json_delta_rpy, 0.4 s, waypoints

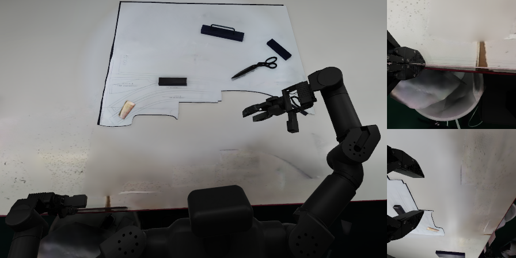R 480 -194 190, 0 69 -73, 0 73 69, 72. L 134 587 27, -7 -1 -100, -100 -5 7, 3. Camera 52 52 1141, 37 -1 -93, -4 -100 -1

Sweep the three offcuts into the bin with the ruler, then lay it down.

{"right": {"position": {"x": -0.2, "y": -0.2, "z": -0.3}, "rotation": {"roll": 0.5, "pitch": 0.3, "yaw": 0.3}}, "left": {"position": {"x": 17.2, "y": -2.3, "z": 15.2}, "rotation": {"roll": 0.4, "pitch": -4.5, "yaw": -0.9}, "grip": 0.00}}
